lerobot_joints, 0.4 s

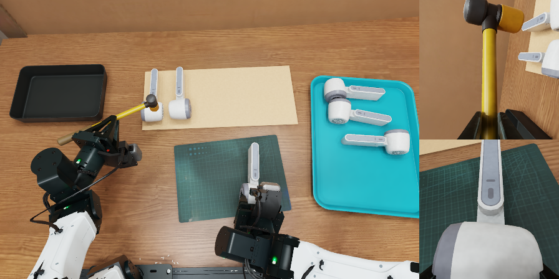R joints 75 80 28 -17 48 74, 187 -55 63, 78 2 -63, -10 -98 -15, 51. L joints 21 71 20 35 38 90, 348 273 179, 93 -30 -22, -26 -11 -96, 13. Camera 65 39 801, 35 2 -94, -1 -100 -2
{"right_j1.pos": 74.5, "right_j2.pos": 79.6, "right_j3.pos": 27.7, "right_j4.pos": -17.3, "right_j5.pos": 47.7, "right_j6.pos": 73.8, "right_grip.pos": 55, "left_j1.pos": 21.3, "left_j2.pos": 71.4, "left_j3.pos": 20.1, "left_j4.pos": 34.8, "left_j5.pos": 38.5, "left_j6.pos": 89.8, "left_grip.pos": 14}

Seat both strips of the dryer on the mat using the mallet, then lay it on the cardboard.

{"right_j1.pos": 74.5, "right_j2.pos": 77.1, "right_j3.pos": 28.7, "right_j4.pos": -17.3, "right_j5.pos": 49.9, "right_j6.pos": 74.7, "right_grip.pos": 44, "left_j1.pos": 21.8, "left_j2.pos": 71.8, "left_j3.pos": 22.3, "left_j4.pos": 35.7, "left_j5.pos": 38.3, "left_j6.pos": 90.3, "left_grip.pos": 0}
